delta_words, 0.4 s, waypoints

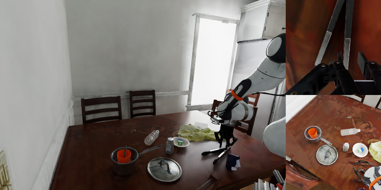R 548 531 852, -2 100 -2, 66 0 -75, 32. Camera 601, 1 22 98, 100 -3 0

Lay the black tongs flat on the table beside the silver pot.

R right 3 down 54 away 3 tipaway 1 tipright 1 close 1
